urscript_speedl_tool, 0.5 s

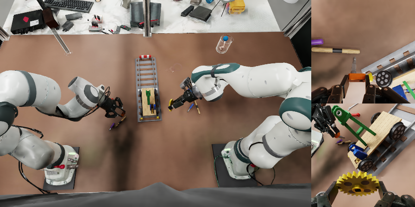R 114 981 429, -72 67 -16, 40 60 70, 75. L -195 1024 392, 57 81 -15, 47 -17 87, 33. Camera 1117, 1 91 41, 100 -2 0

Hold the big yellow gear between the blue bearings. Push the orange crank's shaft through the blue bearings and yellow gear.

speedl(in_tool([0.056, -0.030, 0.025, 0.02, 0.12, -0.71]), a=5) # right
rq_move(151) # right
speedl(in_tool([-0.011, 0.016, 0.001, -0.08, 0.01, 0.71]), a=5) # left
rq_move(255) # left
